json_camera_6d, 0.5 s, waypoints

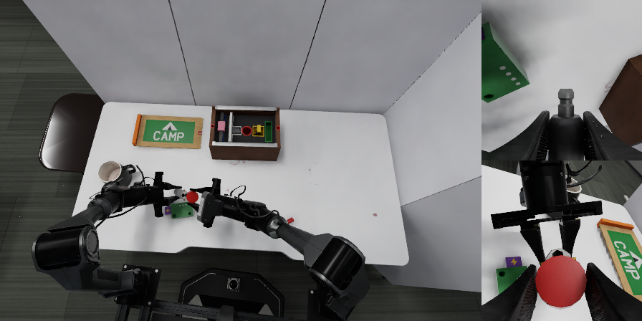R -146 113 841, -86 -16 48, 19 -98 1, 36. L -216 108 933, 66 0 75, 1 -100 -2, 25. Camera 996, 0 -38 -93
{"right": {"position": [-0.146, 0.113, 0.841], "rotation": [-0.467, -0.104, -0.878, 0.192, -0.981, 0.014], "gripper": 0.036}, "left": {"position": [-0.216, 0.108, 0.933], "rotation": [-0.749, -0.019, 0.662, 0.011, -1.000, -0.016], "gripper": 0.025}}

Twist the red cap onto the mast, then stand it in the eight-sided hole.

{"right": {"position": [-0.152, 0.110, 0.838], "rotation": [-0.473, -0.105, -0.875, 0.193, -0.981, 0.014], "gripper": 0.000}, "left": {"position": [-0.216, 0.108, 0.934], "rotation": [-0.756, -0.016, 0.654, 0.004, -1.000, -0.019], "gripper": 0.000}}
